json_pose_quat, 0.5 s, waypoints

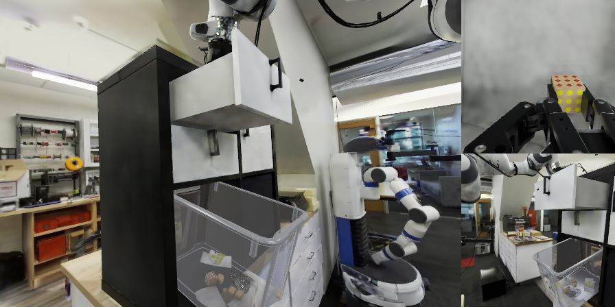R 721 75 577, 34 -17 -92, -94 -7 -34, 28. Camera 370 518 398, 57 -82 5, -82 -57 -6
{"arm": {"position": [0.721, 0.075, 0.577], "rotation": [0.057, -0.707, 0.679, -0.187], "gripper": 0.028}}

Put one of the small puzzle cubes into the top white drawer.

{"arm": {"position": [0.723, 0.072, 0.563], "rotation": [0.061, -0.711, 0.675, -0.188], "gripper": 0.000}}
